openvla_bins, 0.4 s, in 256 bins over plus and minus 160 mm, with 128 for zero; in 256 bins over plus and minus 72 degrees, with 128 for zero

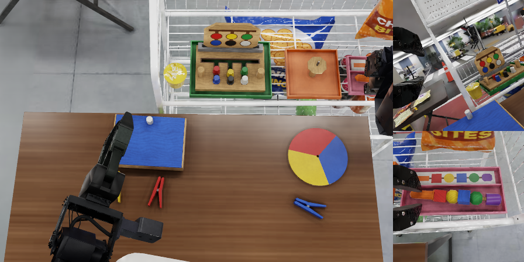R 411 -123 1103, 11 3 99, -5 100 -2, 23. L -141 -19 889, 19 -83 53, -48 39 79, 38. Camera 1070, 0 -31 -95

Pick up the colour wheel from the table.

126 127 102 128 128 127 73 128 128 128 128 128 128 105
